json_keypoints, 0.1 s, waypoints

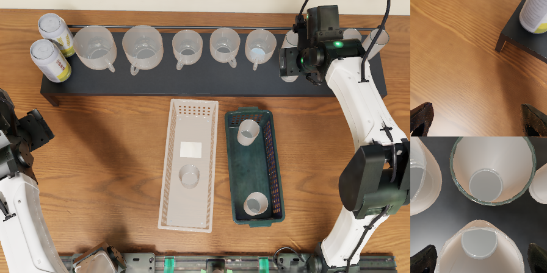R 500 -199 155, 45 5 -89, 11 -99 0, 73. L 290 427 220, 54 33 -77, 52 -85 0, 70. Camera 45 52 928, 31 -2 -95, 0 -100 3
{"right": {"points": [446.4, -205.2, 262.6, 494.9, -153.4, 155.4, 504.8, -245.5, 155.3]}, "left": {"points": [224.4, 387.8, 312.3, 313.2, 389.1, 219.8, 266.1, 465.9, 219.6]}}

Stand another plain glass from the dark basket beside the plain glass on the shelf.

{"right": {"points": [417.9, -204.7, 311.2, 463.7, -153.2, 202.4, 473.7, -246.1, 202.8]}, "left": {"points": [224.8, 388.7, 312.9, 313.3, 388.4, 219.8, 266.3, 466.6, 219.7]}}
